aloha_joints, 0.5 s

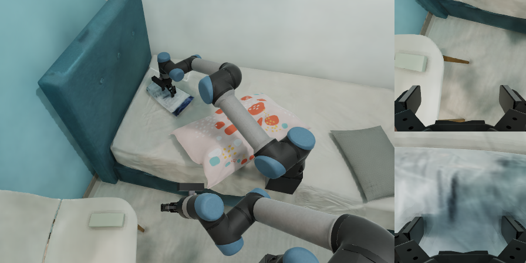R joints -220 -15 39 -114 -90 -98, 755 -707 445, 1 -1 -100, 85 -52 1, 85. L joints -215 -96 144 -169 -84 37, 441 130 711, 48 -22 -85, -85 -37 -38, 85. Camera 275 479 1679, 14 -59 -80, -97 -23 0
[-3.756, -1.679, 2.518, -2.955, -1.472, 0.648, 1.00, -3.839, -0.258, 0.674, -1.994, -1.573, -1.719, 1.00]

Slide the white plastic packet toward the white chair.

[-3.760, -1.533, 2.540, -3.196, -1.484, 0.712, 1.00, -3.792, -0.240, 0.657, -1.987, -1.567, -1.547, 1.00]
